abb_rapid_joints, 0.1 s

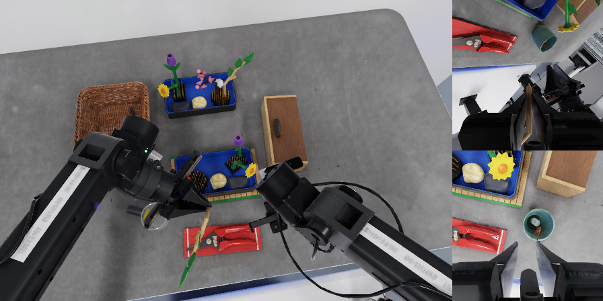R joints 39 87 69 -62 10 25, 249 -137 134, 25 -1 -97, 20 -98 6, 23. L joints -25 108 92 -73 53 -51, 265 24 188, -34 -73 -59, 54 -66 52, 7. Camera 161 0 743, 36 -5 -93, -13 -99 0
T_ROB_R: MoveAbsJ [38.6,86.5,69.5,-62.1,9.5,24.9], vmax, fine, tool0;
T_ROB_R: g_MoveTo 23.0;
T_ROB_L: MoveAbsJ [-25.0,107.8,92.4,-72.7,53.2,-51.1], vmax, fine, tool0;
T_ROB_L: g_MoveTo 7.2;

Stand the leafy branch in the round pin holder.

T_ROB_R: MoveAbsJ [43.3,80.6,64.2,-54.1,14.3,21.6], vmax, fine, tool0;
T_ROB_R: g_MoveTo 24.4;
T_ROB_L: g_MoveTo 0.0;
